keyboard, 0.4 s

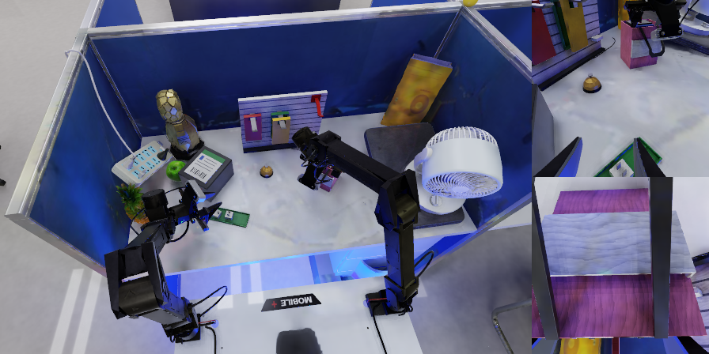R 207 809 613, 33 81 48, -82 0 57, 75. L -159 798 454, 79 25 56, 57 0 -82, 40. Camera 939, 0 83 56, 100 0 0

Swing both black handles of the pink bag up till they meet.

R> d1 r40 s7 i1 e2 j5 L> x1
